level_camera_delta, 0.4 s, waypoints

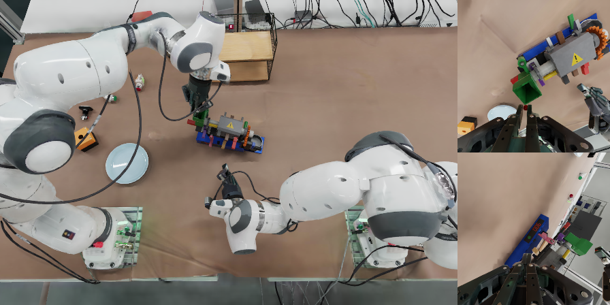R -32 969 278, -21 40 89, -52 -82 24, 0. L -143 821 449, -27 92 -29, 76 1 -65, 8. Camera 1055, -2 94 33, 100 2 0

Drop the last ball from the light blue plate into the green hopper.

R500500500500500500499 L510513506500499499492
